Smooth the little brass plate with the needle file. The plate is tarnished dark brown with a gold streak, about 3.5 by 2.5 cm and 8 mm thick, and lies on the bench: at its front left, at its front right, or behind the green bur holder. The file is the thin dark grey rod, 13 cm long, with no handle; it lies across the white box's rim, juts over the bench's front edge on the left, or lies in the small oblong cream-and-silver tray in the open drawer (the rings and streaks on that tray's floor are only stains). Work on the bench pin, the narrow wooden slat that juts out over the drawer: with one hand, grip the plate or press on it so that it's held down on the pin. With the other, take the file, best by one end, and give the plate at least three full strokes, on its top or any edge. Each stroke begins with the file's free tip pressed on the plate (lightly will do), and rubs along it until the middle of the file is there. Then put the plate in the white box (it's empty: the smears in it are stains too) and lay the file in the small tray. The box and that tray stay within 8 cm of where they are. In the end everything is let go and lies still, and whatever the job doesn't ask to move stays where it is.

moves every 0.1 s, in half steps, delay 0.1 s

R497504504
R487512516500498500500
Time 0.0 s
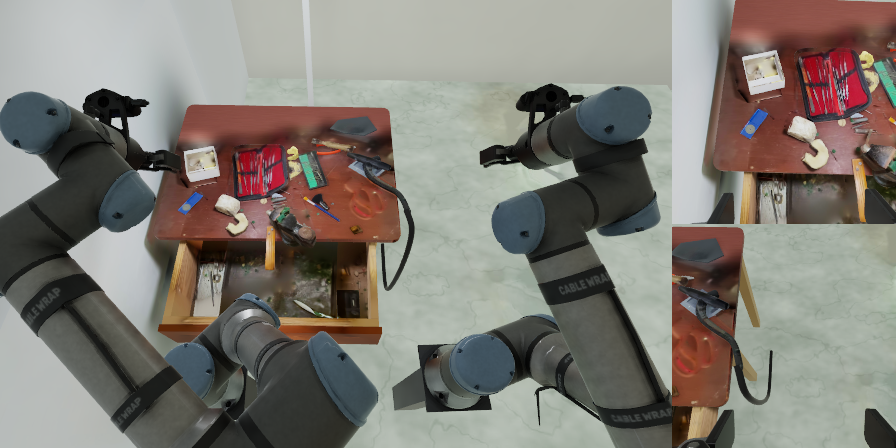C561 R594659375500589545600500501088 L410658369500589545600498503088

R471528536502494500500
R451548559502492500500
R431570579502488500500
R409592594504484501500
R388616604504480501500
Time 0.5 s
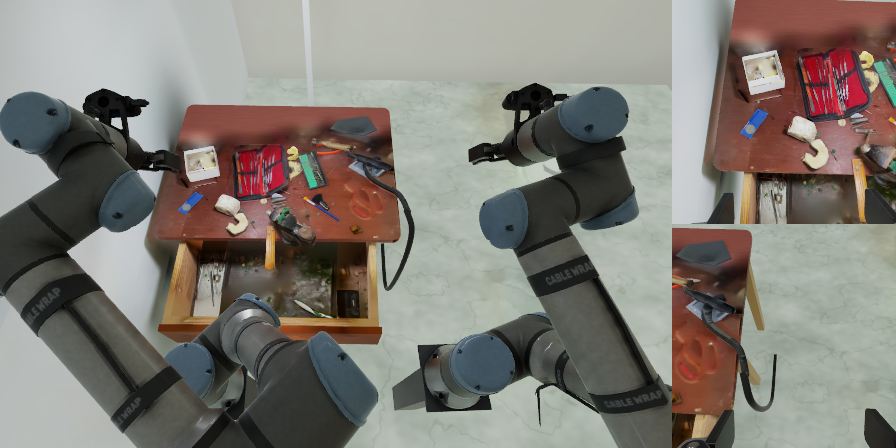C561 R587665383498589546600500505088 L410658369500589545600498503088

R372636608506478499500
R356656603506474499500
R346672593506474501500
R338686577506472501500
R334696556506470501500
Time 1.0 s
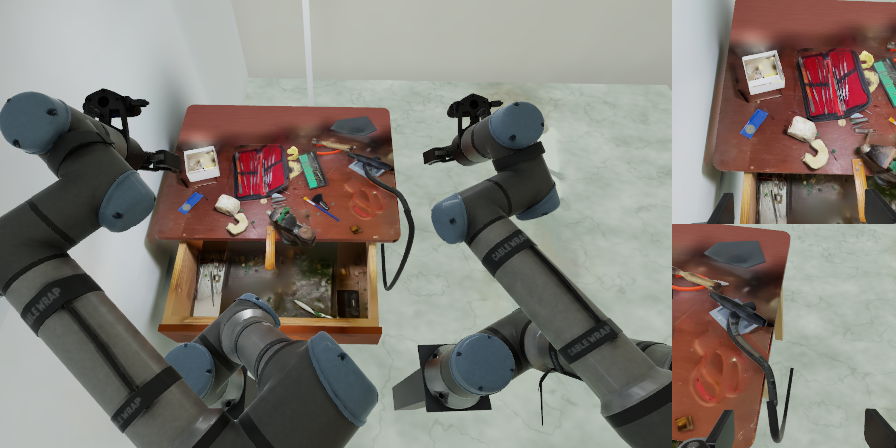C561 R567687399492587548599500517088 L410658369500589545600498503088

R374652535506476501500
R377656517506476501500
R380658500506474501500
R377668485506472501500
R378674469506472503500
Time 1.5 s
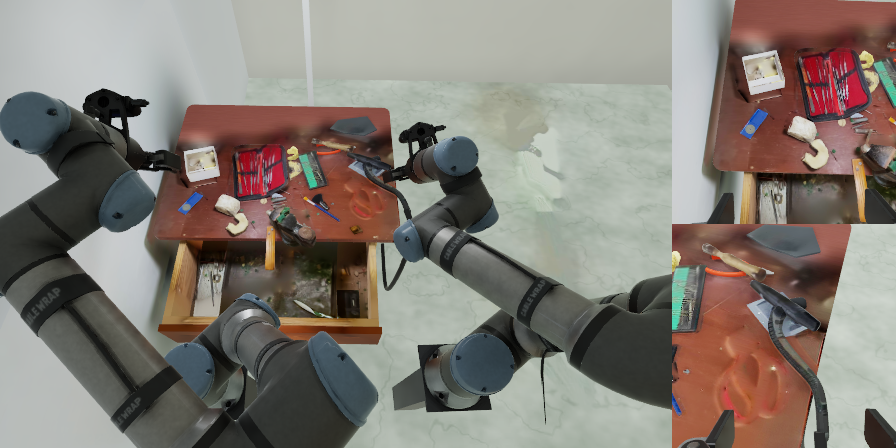C561 R546712403484586549595500530088 L410658369500589545600498503088

R385672452508470503500
R399662440508472503500
R413646430506472503500
R430628425506474503500
R444610425506476503500
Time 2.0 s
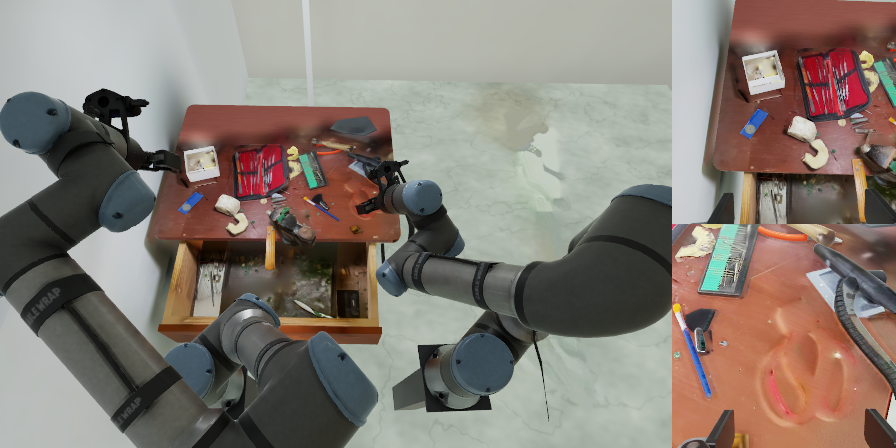C561 R530736396476583549590500544088 L410658369500589545600498503088

R457590430504478503500
R468572438504482501500
R479556448504486501500
R486538461502490500500
R492524474502494500500
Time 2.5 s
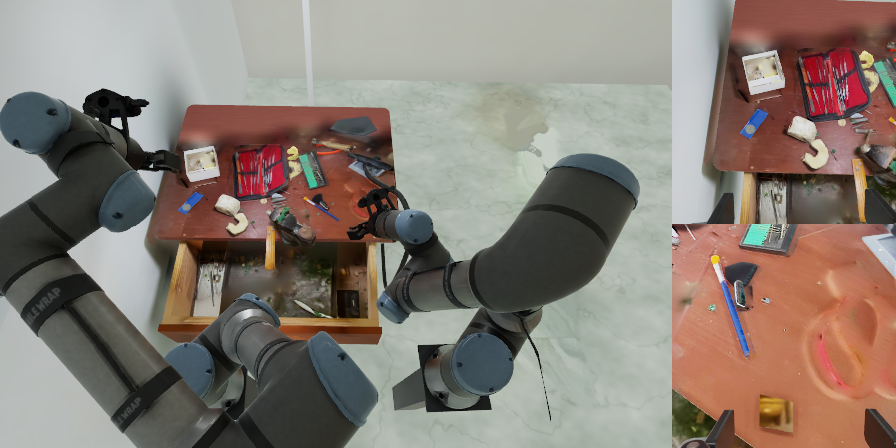C561 R524748386470582549585500553088 L410658369500589545600498503088

R496514485
R497508491
R499504496
hold
hold
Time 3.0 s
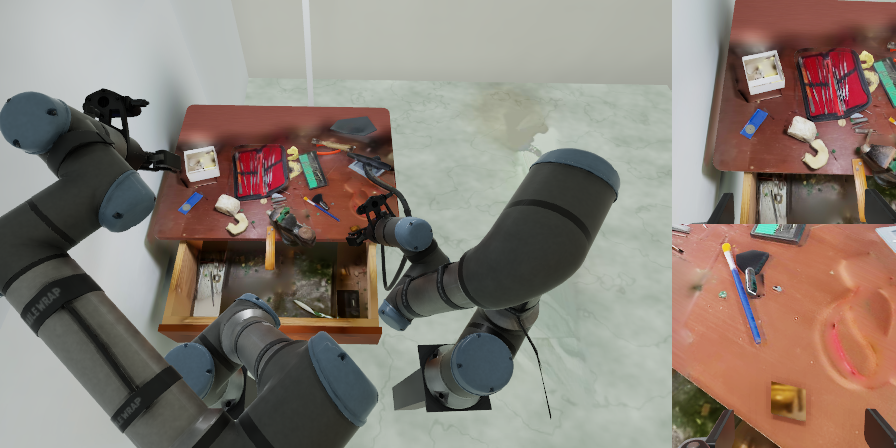C561 R524749385469582549584500554088 L410658369500589545600498503088

hold
R498506502500500500460 L500500500500500500460
R496508501500500500460 L500500500500500500460
R493510503500500500460 L500500500500500500460
R491512505
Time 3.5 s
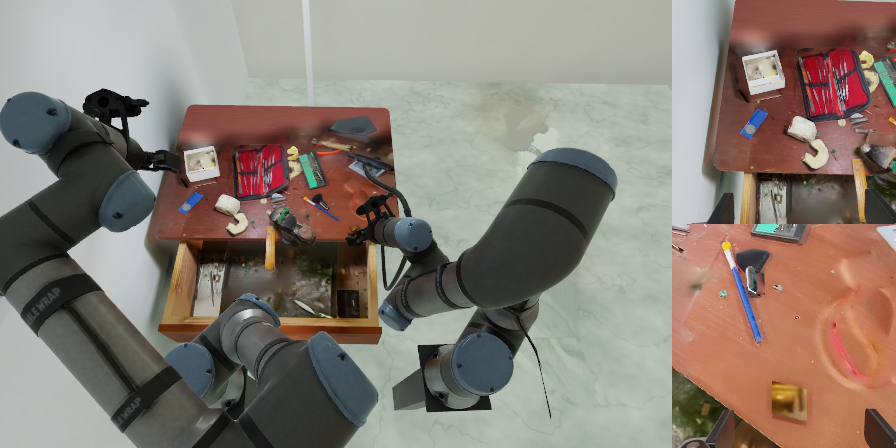C561 R523750385469582549584500554080 L410658369500589545600498503077

R491510507500500500462 L500500500500500500464
R491510507500502500478 L500500500500500500478
R491508507500502500493 L500500500500500500492
R491508505500502500494 L500500500500500500493
R491506505
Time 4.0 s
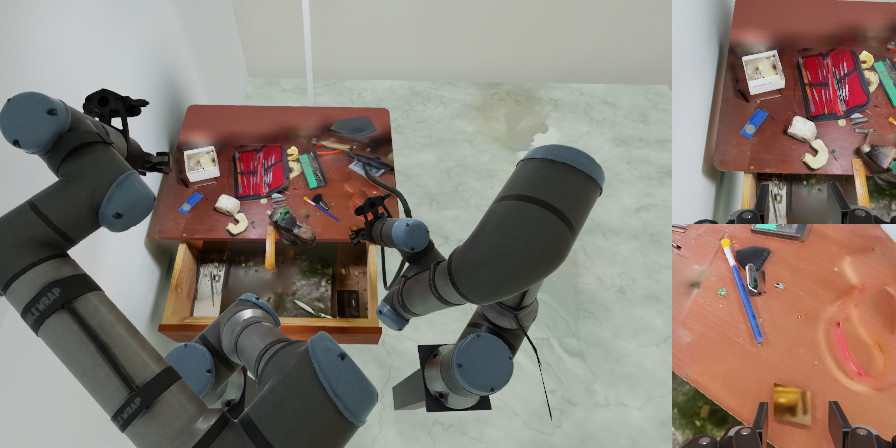C561 R522752385470582549585500553042 L410658369500589545600498503041

R493506505
R493506503
R493506503
R493506503
R493506503
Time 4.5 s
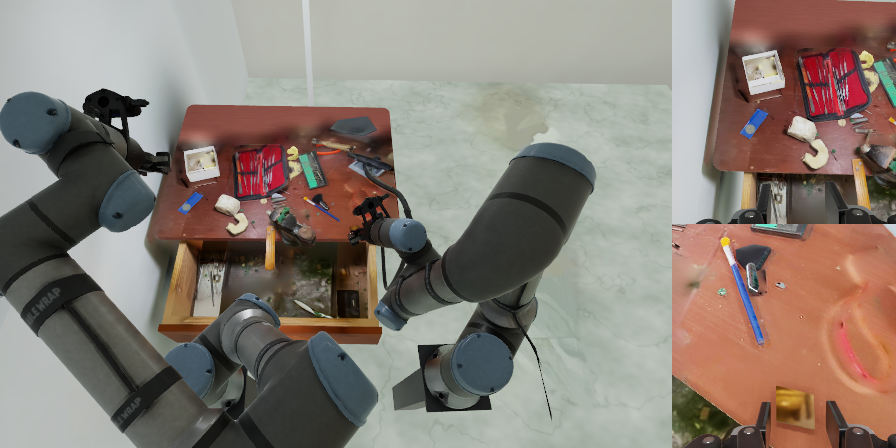C561 R522753386470582549585500553042 L410658369500589545600498503041

R493504505
R495506503
R495506503
R495506503
R498506502
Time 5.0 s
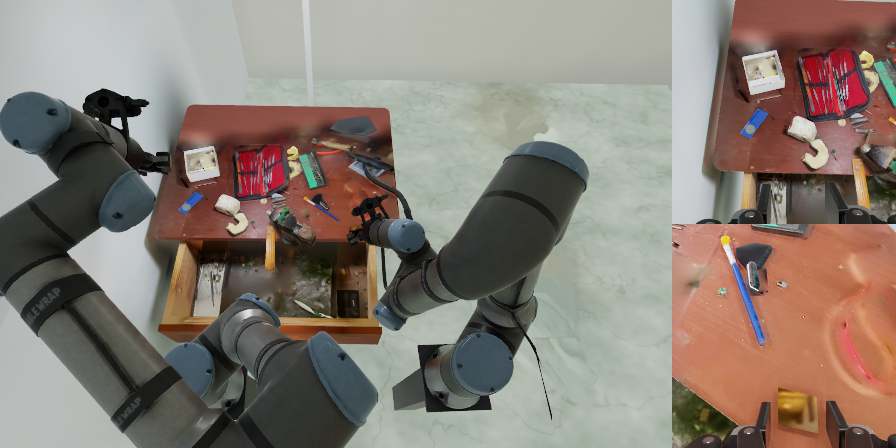C561 R521754386470582549585500553042 L410658369500589545600498503041

R498504502
hold
hold
hold
hold
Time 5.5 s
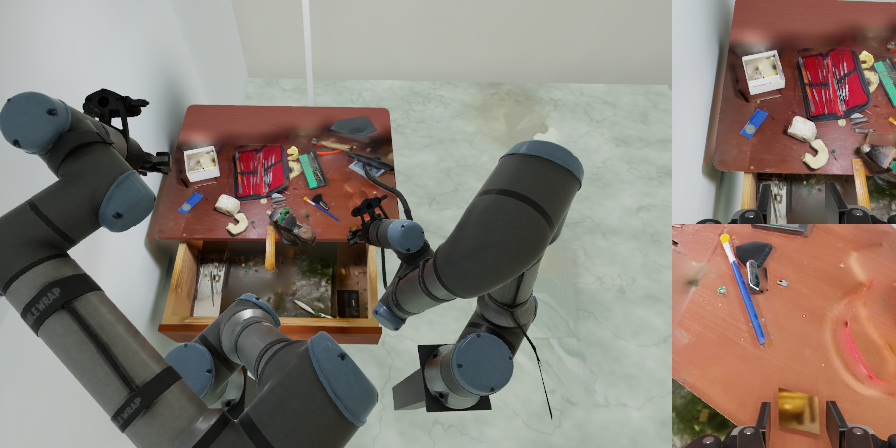C561 R521754386470582549585500553042 L410658369500589545600498503041

R498500502500500500460
R498500502500500500460
R500500500500500500460
hold
R500500500500500500467
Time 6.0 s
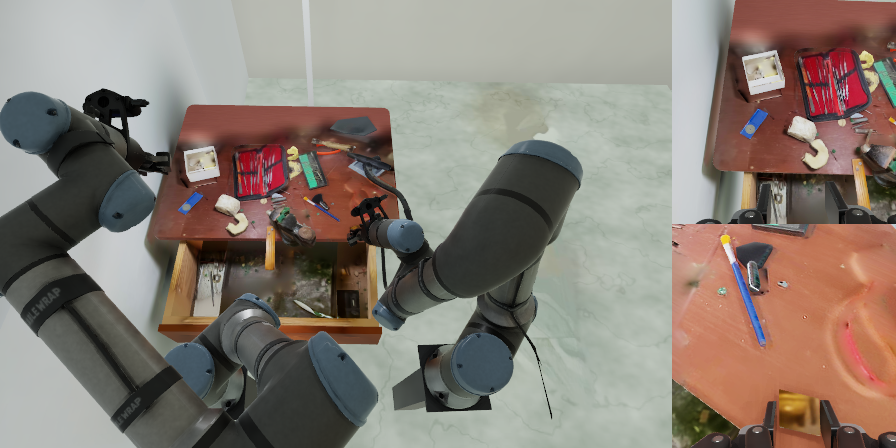C561 R521754386470582549585500553028 L410658369500589545600498503041

R500500500500500500473
R500500500500500500473
R500500500500500500473
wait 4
R501460472
R502422443
R504384417
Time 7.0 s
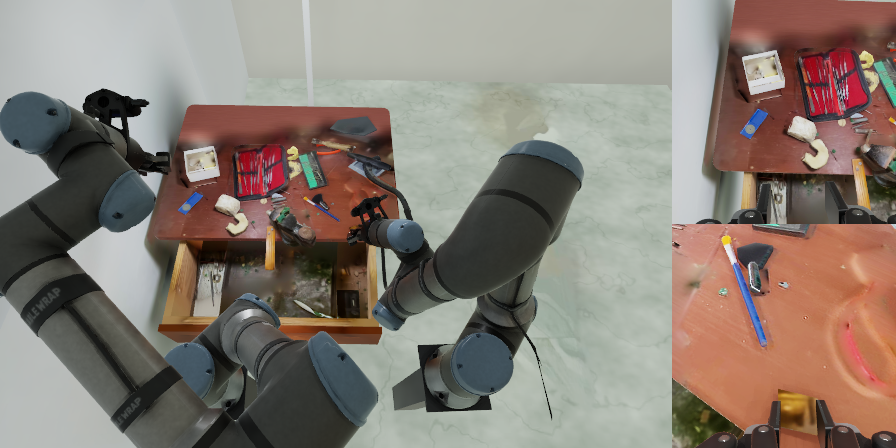C561 R520752385470582549585500553028 L410658369500589545600498503041

R507360402
R509348392
R508384416
R509382412
R509418439
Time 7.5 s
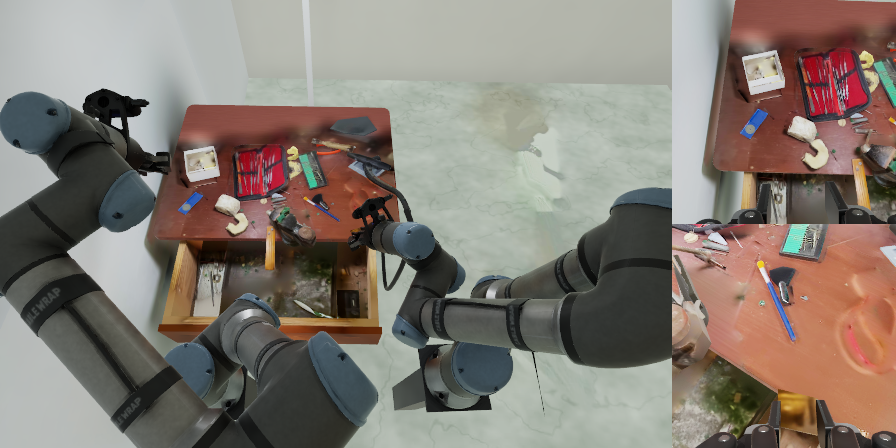C561 R520732371470582549585500553028 L410658369500589545600498503041

R508444457
R504466474
R502482488
R501490494
R500494498
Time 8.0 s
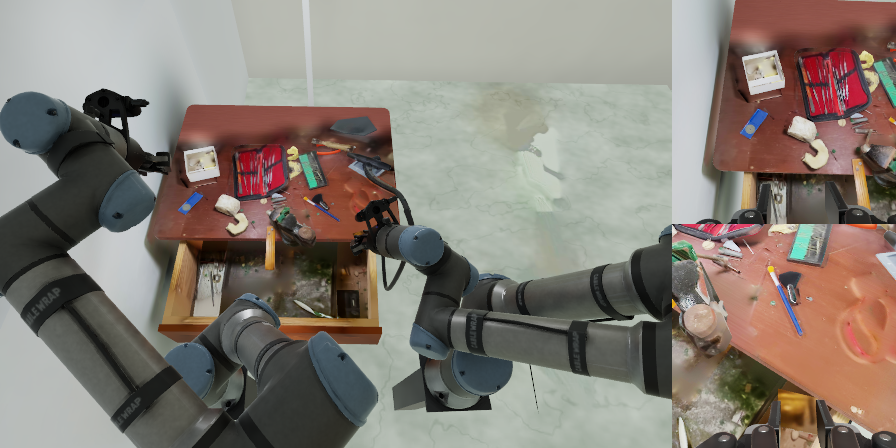C561 R521725366470582549585500553028 L410658369500589545600498503041

hold
hold
R490498500500498500490
R461498501500492500490
R419502500498484500490
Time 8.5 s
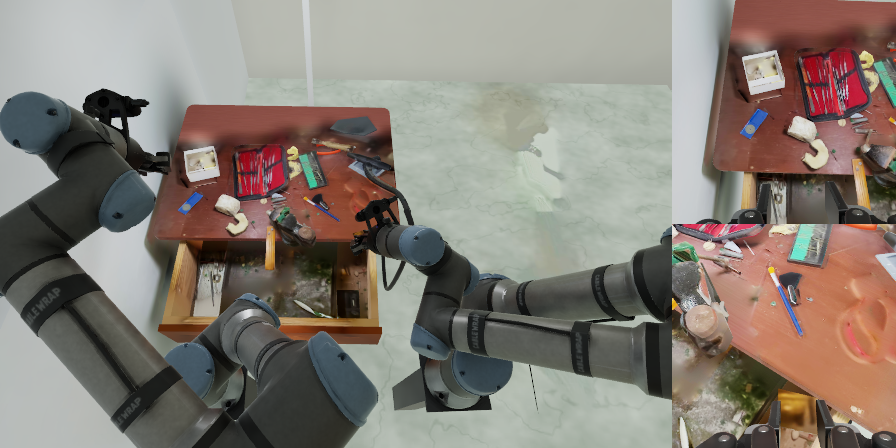C561 R521725366470582549585500553028 L410658369500589545600498503041

R370508500498474500490
R322520497498464500490
R284536493498456500490
R261558487500450500490
R252578479500448500490
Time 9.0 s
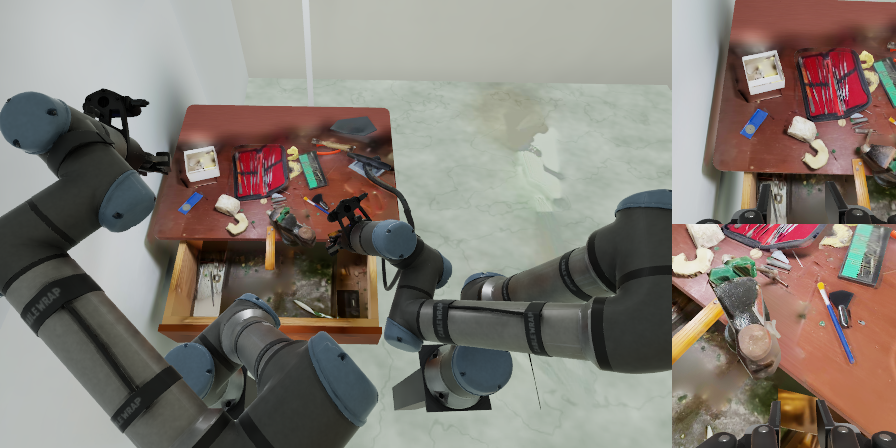C561 R497727365462582542575500566028 L410658369500589545600498503041

R308568481500460500490
R319580477500460500490
R338586474500464500490
R353586472502466500490
R382576476502472500490
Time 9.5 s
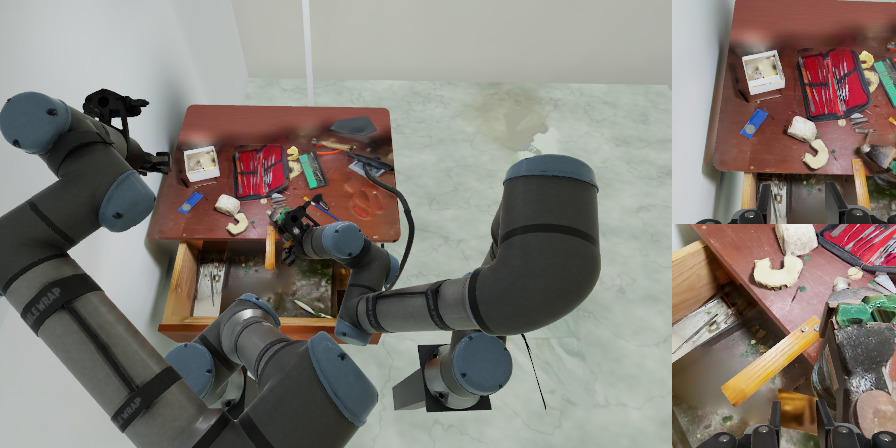C561 R468738362454582533559500581028 L410658369500589545600498503041

R422554480502482500490
R453534488500488500490
R477520492
R489510496
R494506497
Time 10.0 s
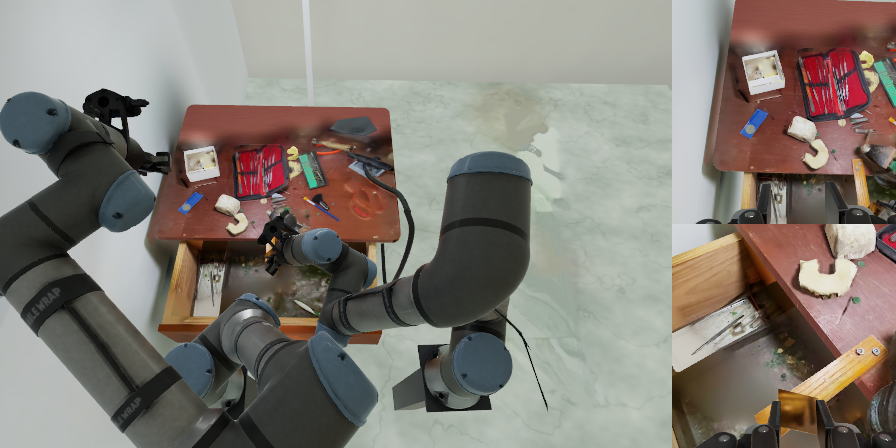C561 R458745360451582530552500585028 L410658369500589545600498503041

R498504500
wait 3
L495506503
L484524511498498500500
L466554522494498499500
L445592535490496498500
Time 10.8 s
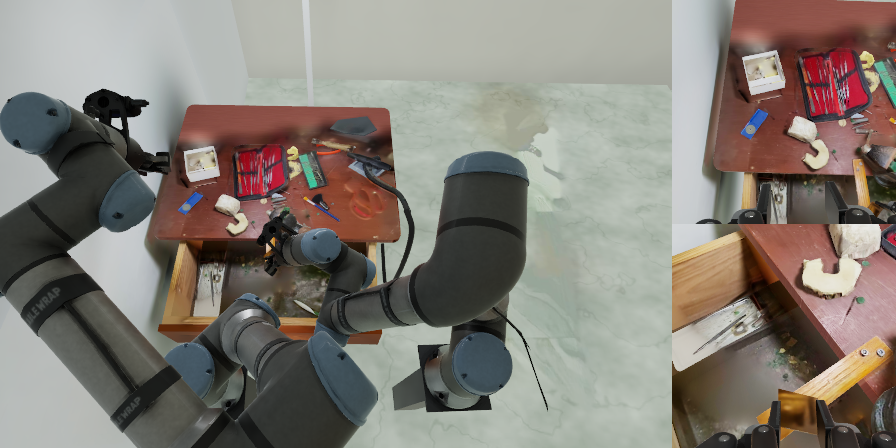C561 R458745360451582529551500586028 L409660370500590544600498504041

L427634544486494498500
L416676550485492495500
L411714547481490495500
L414750540479488494500
L436702528482490497500
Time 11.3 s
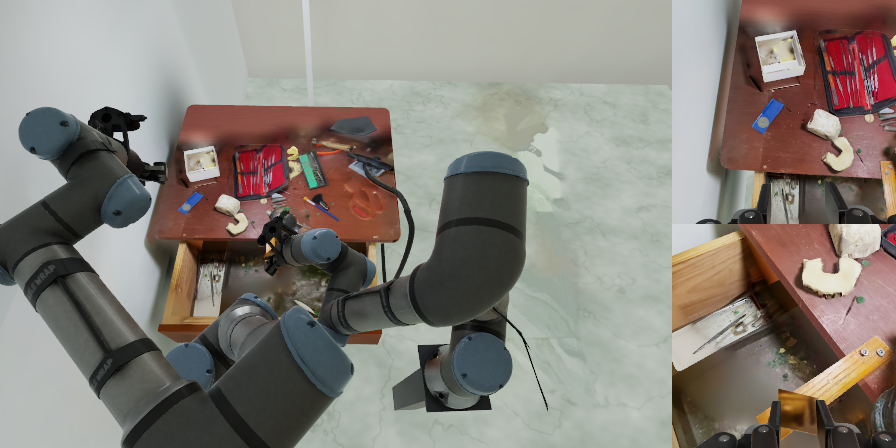C561 R458745360451582529551500586028 L397684377501593537600496508041

L447722515480490497500
L460740499478490496500
L471770481474488498500
L483718479480490499500
L499728459478490498500
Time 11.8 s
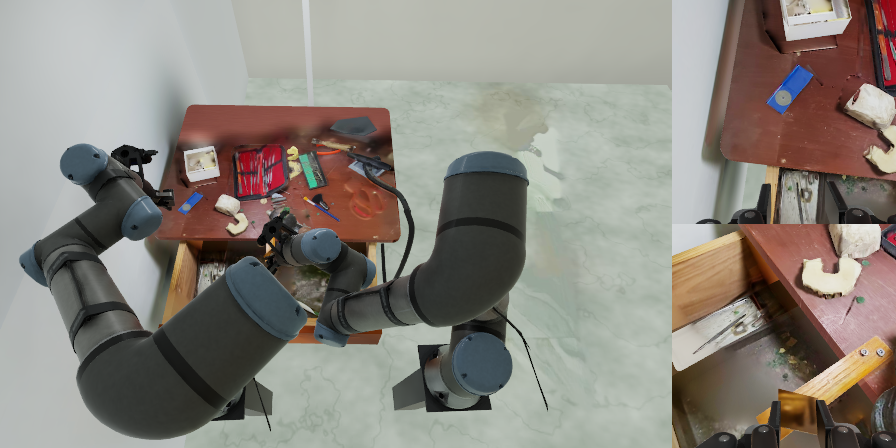C561 R458745360451582529551500586028 L390720378500596526599496514041

L517730440478490498500
L532742418476490498500
L533690429480492499500
L545682414480492499500
L556668402478492498500
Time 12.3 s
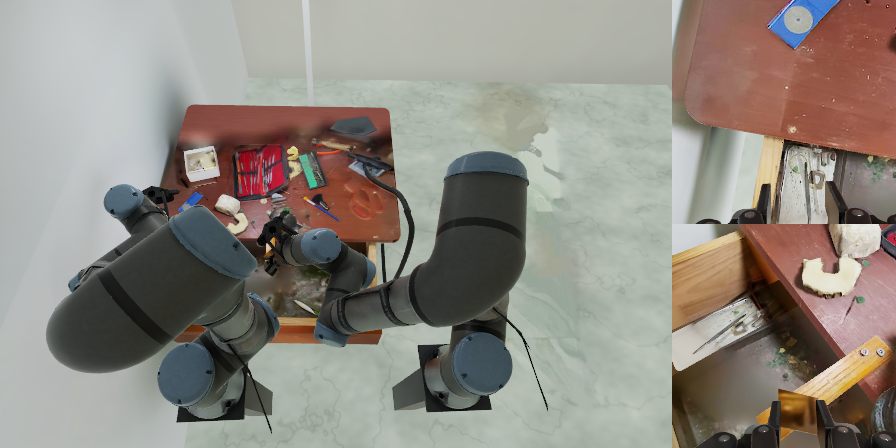C561 R458745360451582529551500586028 L393752369500599516598497519041

L566662390478492498500
L573648381478492498500
L575626381480492501500
L570600390482494501500
L560574409486494500500
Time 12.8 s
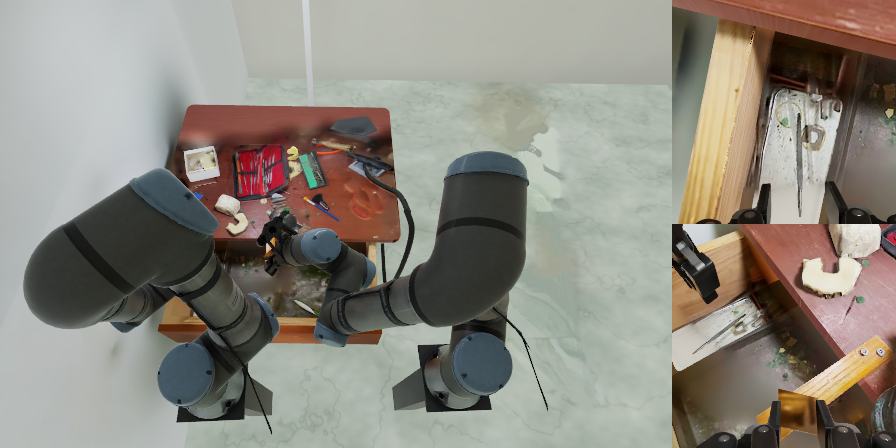C561 R458745360451582529551500586028 L402775352500600505597499523041

L545550431490496500500
L530530456492498501500
L517516474
L508508487
L505504493
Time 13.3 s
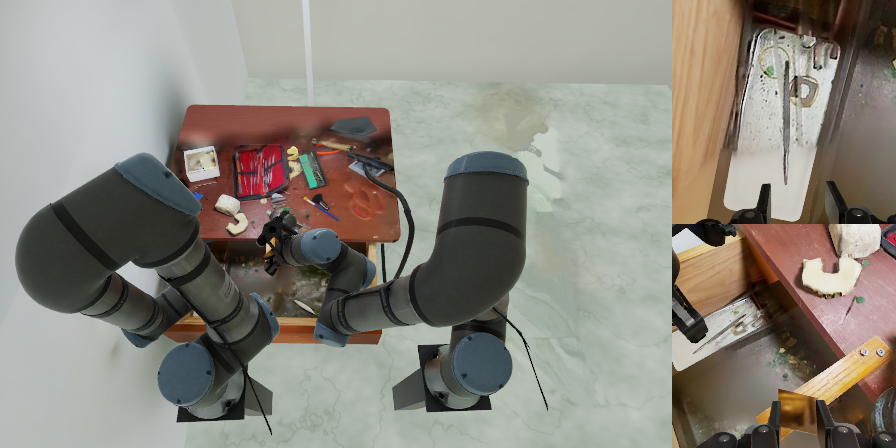C561 R458745360451582529551500586028 L408781344500600500597500525041

L503502496
hold
hold
hold
L498512502500500500479
L495522505500502500479
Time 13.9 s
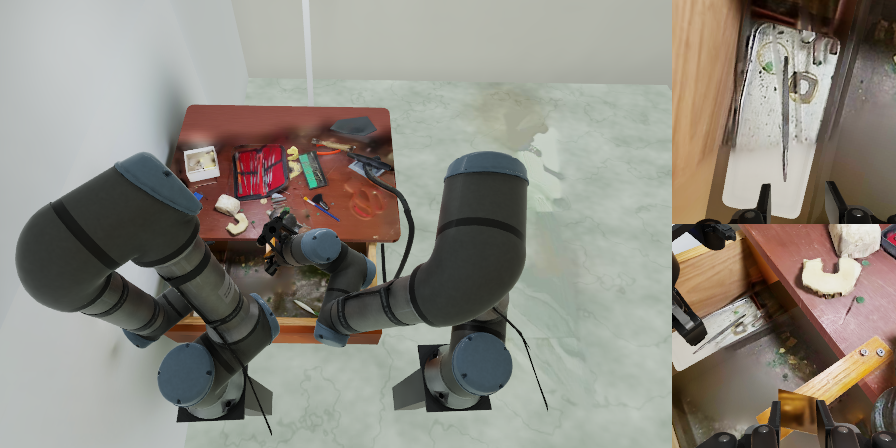C561 R458745360451582529551500586028 L408781344500600500597500525041

L492532509500502500479
L490536510500504500490
L492530511500504502490
L492530509
L493530507
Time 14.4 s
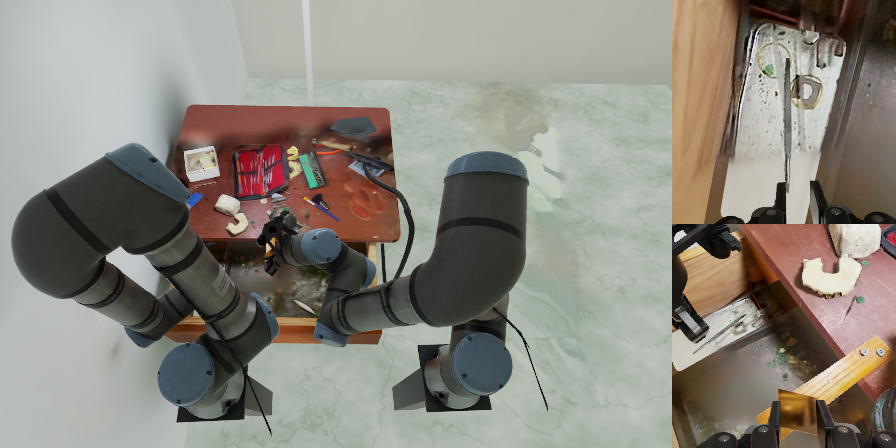C561 R458745360451582529551500586028 L407785345500600499597501524020

L493528505
L495528505
L495526503
L495524503
L496522501
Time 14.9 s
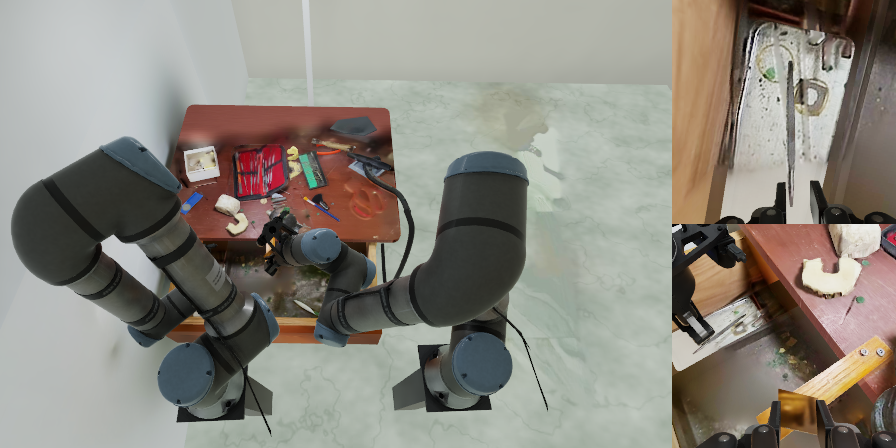C561 R458745360451582529551500586028 L406790346499600499597501523020

L496522501
L496520501
L498518500
L498516500
L498514500
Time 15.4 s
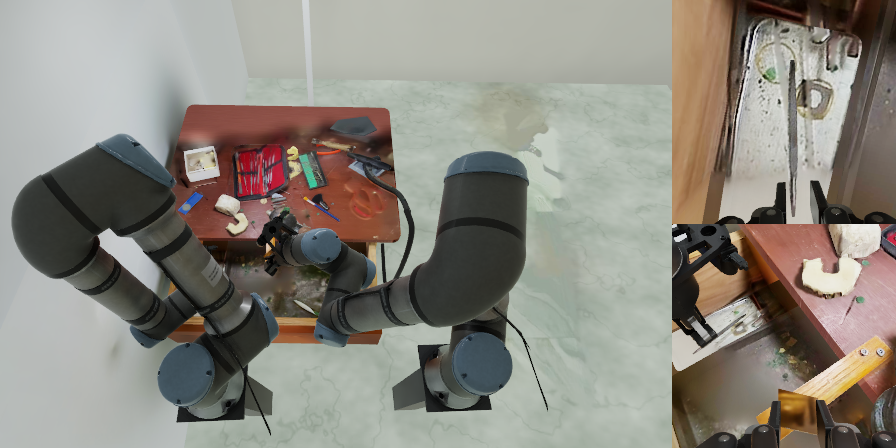C561 R458745360451582529551500586028 L406793346499600499597501523020

L498514502
L498510502
L498510502
L498508500
L498508500
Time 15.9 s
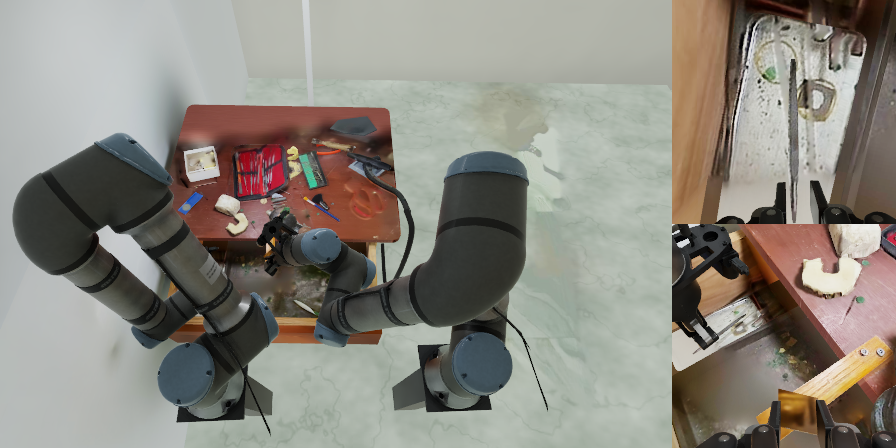C561 R458745360451582529551500586028 L406794346499600499597501523020

L498508500
L498508500
L498508502
L498508502
L498510502
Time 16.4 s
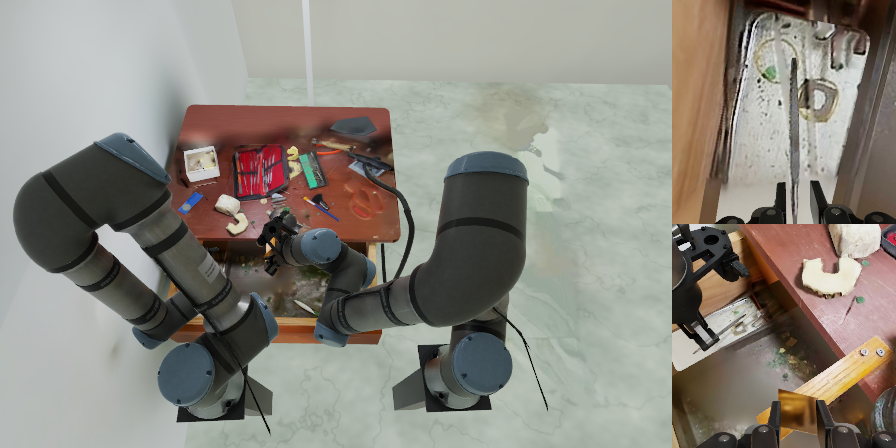C561 R458745360451582529551500586028 L406795346499600499597501523020

L498508500
L500508500
L500506500
L500506500
L500506502
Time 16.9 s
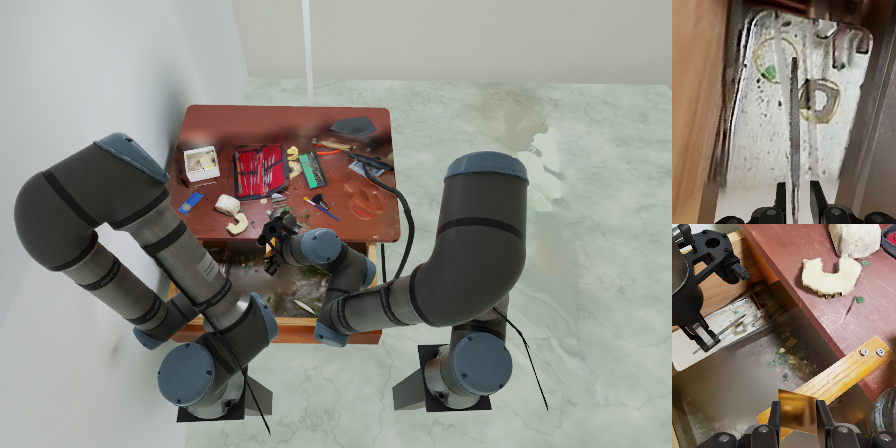C561 R458745360451582529551500586028 L406797346499600499597501523020

L498504502
hold
hold
hold
L500502500
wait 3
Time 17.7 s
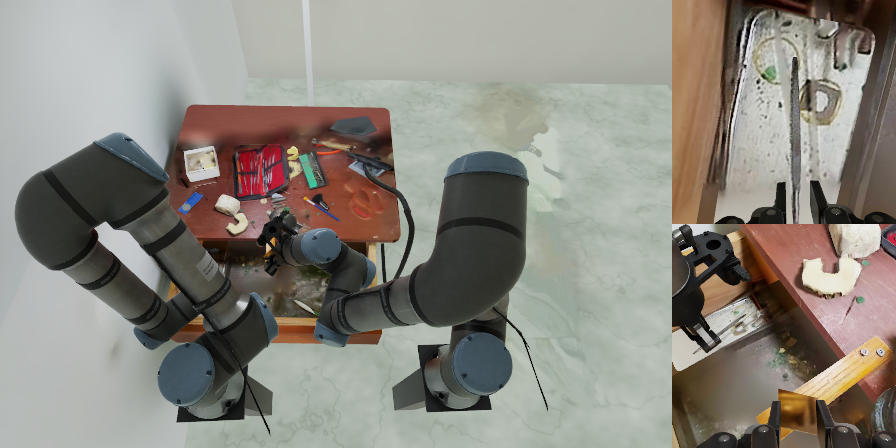C561 R458745360451582529551500586028 L406797346499600499597501523020

hold
hold
hold
L500502500
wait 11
L500502500
hold
hold
hold
hold
hold
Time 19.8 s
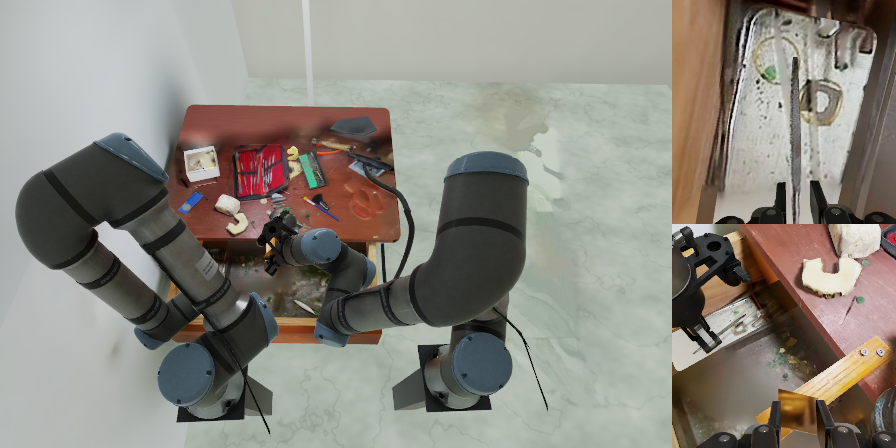C561 R458745360451582529551500586028 L406798346499600499597501523020

hold
L500502500
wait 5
L500500498
hold
hold
hold
hold
L500500498500500500483
L500500498500500500483
L500500498500500500483
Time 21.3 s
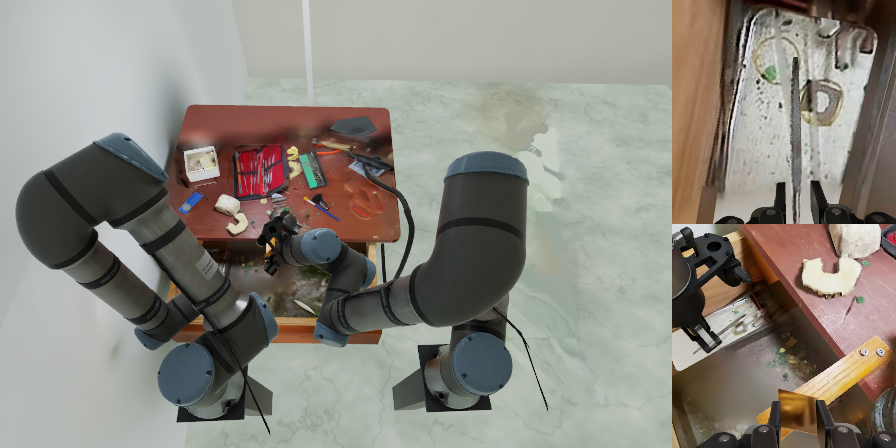C561 R458745360451582529551500586028 L405798346499600500597501523020

hold
L502494498500500500493
L502494500
L502494500
L502496500
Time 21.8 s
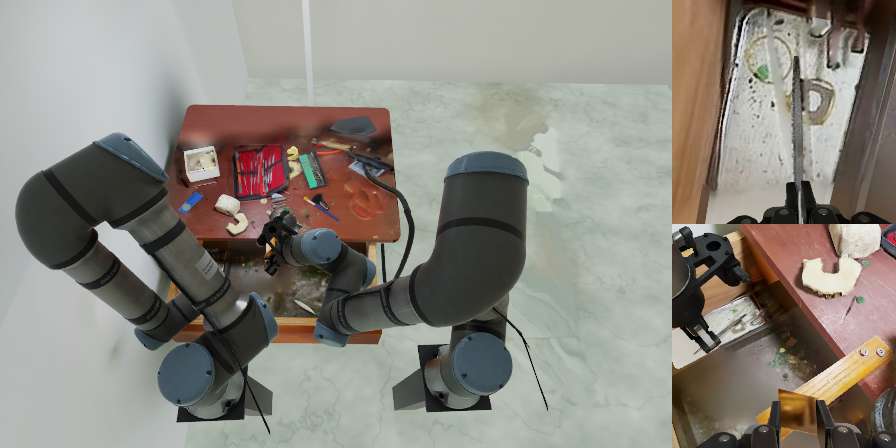C561 R458745360451582529551500586028 L406797346499600500597501523007

hold
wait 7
L500480500
L500462500
L500418500
L500380500
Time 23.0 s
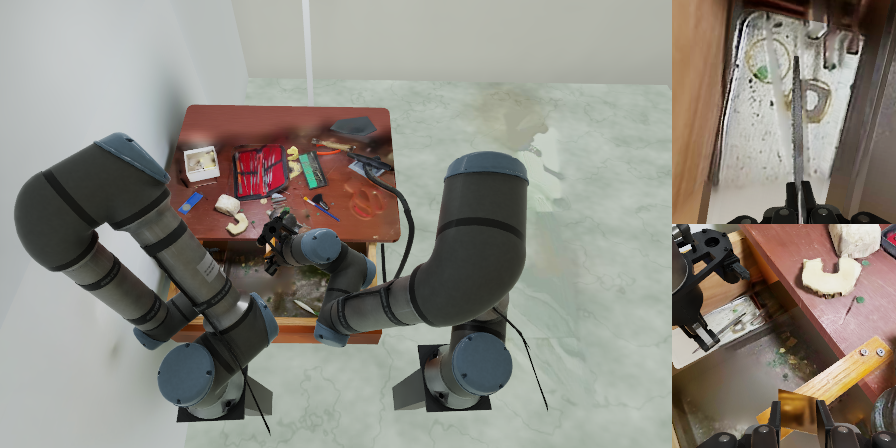C561 R458745360451582529551500586027 L406794346499600500597501523007

L500346500
L502326498
L503314496500500500490
L503356496
L503354496
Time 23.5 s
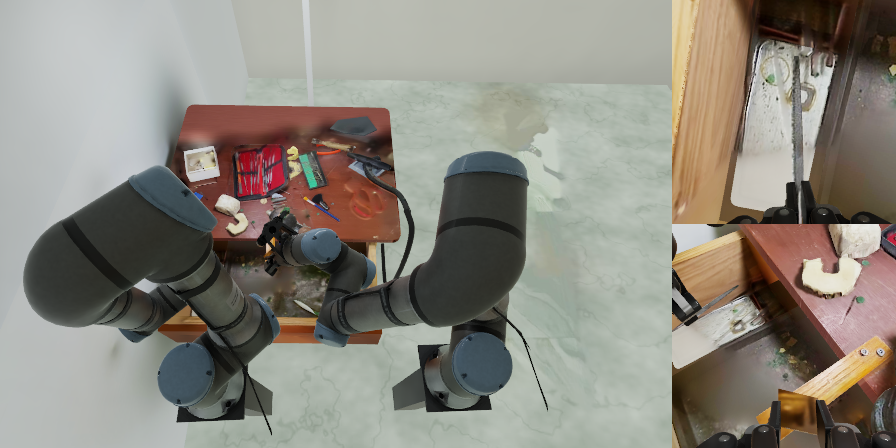C561 R458745360451582529551500586027 L406770346499600500597501523007

L503350496
L502334498
L502366498
L502404498
L502444498
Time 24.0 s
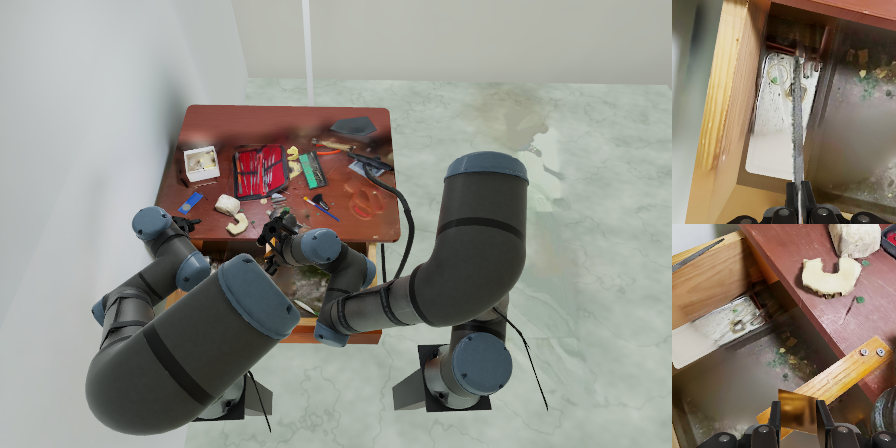C561 R458745360451582529551500586027 L406749346499600500597501523007

L500472500
L500486500
L498494502
hold
hold
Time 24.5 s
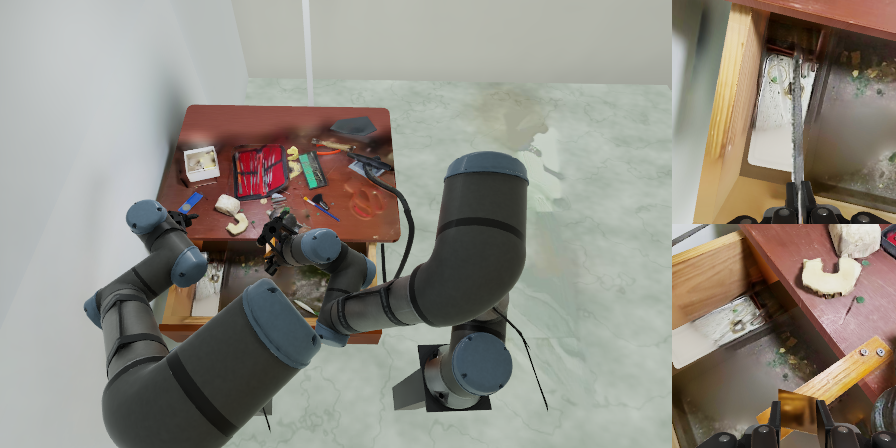C561 R458745360451582529551500586027 L406745346499600500597501523007

L498504502
L498504500
L498504500
L498504500
L498504500
L500504500
L500504500
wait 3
